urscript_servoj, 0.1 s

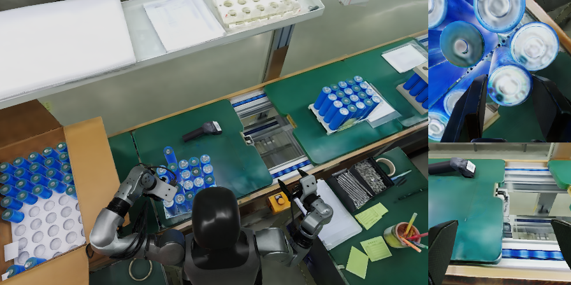R joints -8 -20 -58 -36 6 53 79, 238 -275 156, 88 38 -28, 38 -92 -3, 82. L joints -148 103 -131 -21 -28 -3 -81, 205 190 152, -5 -24 -97, -86 50 -8, 37. Camera -89 18 1059, 48 -2 -88, -7 -100 -1
servoj([-0.1347, -0.3479, -1.0182, -0.6267, 0.1064, 0.9197, 1.3783]) # right
rq_move(0) # right
servoj([-2.5828, 1.7894, -2.2819, -0.3727, -0.4886, -0.0590, -1.4187]) # left
rq_move(138) # left

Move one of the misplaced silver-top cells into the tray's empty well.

servoj([-2.5568, 1.7157, -2.2928, -0.3390, -0.5141, -0.0506, -1.4155]) # left
rq_move(186) # left
